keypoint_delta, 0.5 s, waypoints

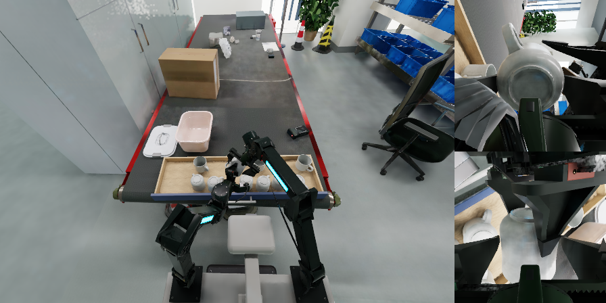R 24 733 505, -48 86 16, -76 -50 41, 88. L 16 736 492, 36 7 93, 7 -100 5, 75. Camera 959, -2 77 64, 100 3 0

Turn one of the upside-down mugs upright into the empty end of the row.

R500502500458472523541527479 L500500500496540499502459502
